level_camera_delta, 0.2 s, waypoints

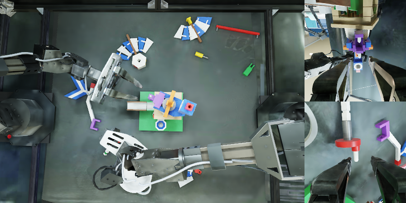R -131 632 -51, -46 86 21, -74 -50 45, 28. L -54 525 78, 92 3 -39, 39 0 92, 28. Camera 694, -2 100 9, 100 2 0

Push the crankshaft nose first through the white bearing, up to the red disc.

R500516501501500498499 L500500500499501500501
